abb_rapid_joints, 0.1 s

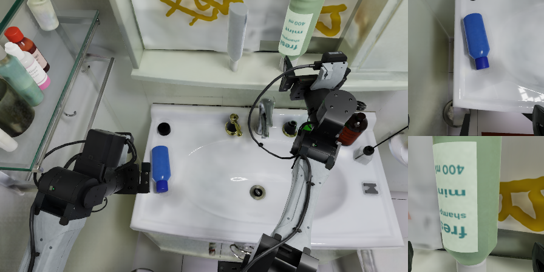R joints -22 81 74 18 -31 7, 414 -382 456, 99 -7 15, -6 -100 -2, 97. L joints -15 77 98 -83 -8 -15, 258 87 319, 48 -10 -87, -20 -98 0, 98. Camera -33 -81 940, 50 -5 -86, -15 -99 -4
T_ROB_R: MoveAbsJ [-22.1,81.0,73.7,17.8,-30.9,6.7], vmax, fine, tool0;
T_ROB_R: g_MoveTo 97.4;
T_ROB_L: MoveAbsJ [-14.9,77.0,98.5,-83.4,-8.0,-14.5], vmax, fine, tool0;
T_ROB_L: g_MoveTo 98.2;

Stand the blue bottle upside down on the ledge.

T_ROB_R: MoveAbsJ [-24.2,76.7,72.1,17.0,-33.4,7.1], vmax, fine, tool0;
T_ROB_R: g_MoveTo 98.0;
